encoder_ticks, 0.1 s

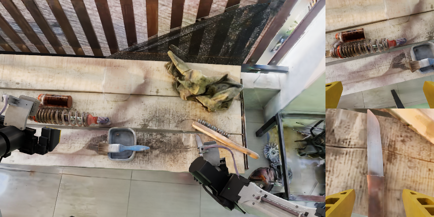R joints 52 84 34 -14 22 36, 230 -115 19, 55 9 -83, 18 -98 2, 56. L joints 23 73 83 -73 21 33, 279 368 266, 54 -15 -83, -26 -97 0, 94. Camera 69 18 904, 38 2 -92, 0 -100 -2
2639,3007,2432,1891,2304,2461,56,2312,2875,2998,1218,2286,2427,94

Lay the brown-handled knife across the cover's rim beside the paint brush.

2637,3023,2419,1919,2297,2453,57,2312,2875,2998,1218,2286,2427,94
